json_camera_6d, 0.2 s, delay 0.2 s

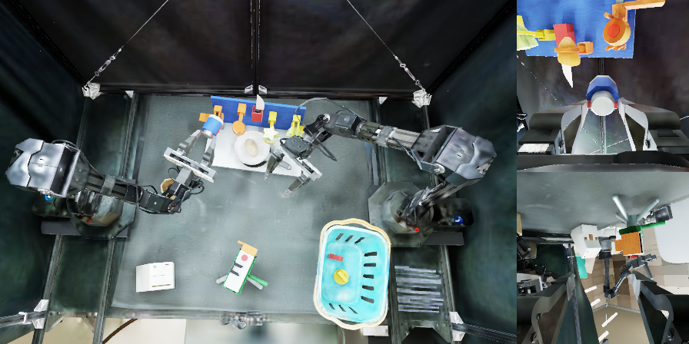R 48 36 895, -64 75 17, 68 66 -32, 61. L -145 -101 908, 44 -86 24, -90 -43 9, 37. Camera 1043, 1 -30 -95
{"right": {"position": [0.048, 0.036, 0.895], "rotation": [0.353, 0.089, 0.931, 0.683, 0.656, -0.322], "gripper": 0.061}, "left": {"position": [-0.145, -0.101, 0.908], "rotation": [-0.023, 0.259, 0.966, -0.896, -0.433, 0.095], "gripper": 0.037}}

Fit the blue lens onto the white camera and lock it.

{"right": {"position": [0.021, 0.048, 0.906], "rotation": [0.409, 0.623, 0.667, 0.398, 0.536, -0.745], "gripper": 0.062}, "left": {"position": [-0.095, 0.013, 0.905], "rotation": [-0.208, -0.096, 0.973, -0.591, -0.781, -0.203], "gripper": 0.000}}
